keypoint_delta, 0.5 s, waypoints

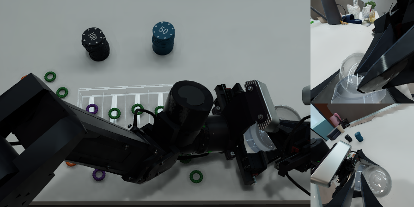R 134 612 266, -66 43 62, 75 45 48, 15. L 148 666 283, 92 35 19, 20 0 -98, 75. Camera 685, -6 89 45, 100 7 0

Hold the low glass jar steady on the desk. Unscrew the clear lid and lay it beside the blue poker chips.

R521465516523498528495499496 L500500500492500540508500460
